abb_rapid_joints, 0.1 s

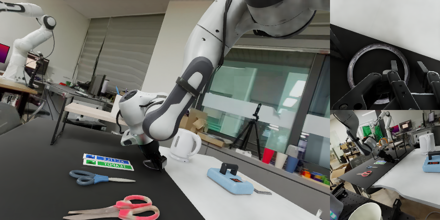R joints 24 48 -9 -102 -55 132 -44, 631 35 27, 20 -68 -71, -96 -28 0, 34. Camera 50 397 264, 88 -47 0, -44 -84 30
MoveAbsJ [23.9,47.7,-8.7,-101.9,-55.4,131.6,-43.8], vmax, fine, tool0;
g_MoveTo 34.0;

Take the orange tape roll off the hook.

MoveAbsJ [24.1,47.2,-8.8,-102.4,-55.6,131.4,-44.0], vmax, fine, tool0;
g_MoveTo 33.6;
